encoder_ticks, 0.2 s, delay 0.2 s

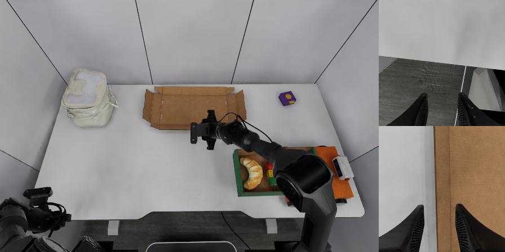R joints 31 120 -76 5 16 -68, 434 -39 65, 48 34 -81, 86 -3 50, 30. L joints 57 72 -28 -3 50 51, 96 434 73, 2 0 -100, 14 -99 1, 29. Camera 10 19 856, 49 -1 -87, -1 -100 0
2402,3408,1186,2102,2227,1275,30,2693,2865,1733,2011,2613,2626,29

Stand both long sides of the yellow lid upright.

2403,3443,1162,2103,2218,1275,30,2693,2866,1733,2011,2611,2626,30
